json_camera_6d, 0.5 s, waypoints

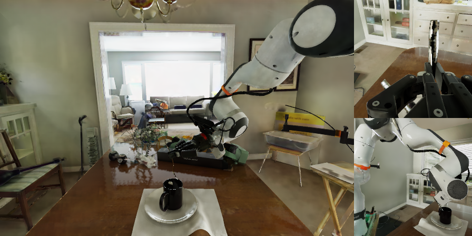R -21 144 652, -90 31 -32, -38 -18 91, 11. Camera 514, -1 -98 -20
{"arm": {"position": [-0.021, 0.144, 0.652], "rotation": [-0.219, -0.935, -0.279, -0.385, -0.180, 0.905], "gripper": 0.011}}

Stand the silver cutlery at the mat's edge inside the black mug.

{"arm": {"position": [-0.020, 0.202, 0.663], "rotation": [-0.219, -0.934, -0.281, -0.383, -0.183, 0.905], "gripper": 0.000}}
